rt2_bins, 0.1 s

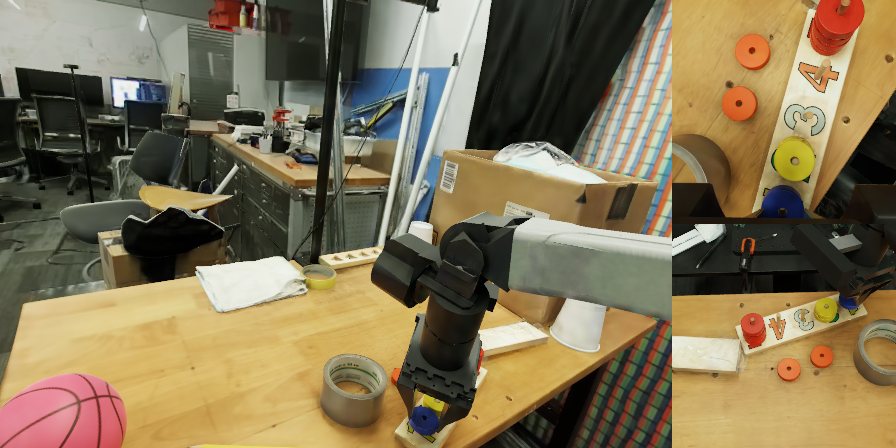R 370 98 44, 24 -28 -93, -82 -58 -4, 30. Camera 139 409 409, 80 -51 -32, -51 -85 10

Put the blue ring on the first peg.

0 128 128 128 129 128 128 186
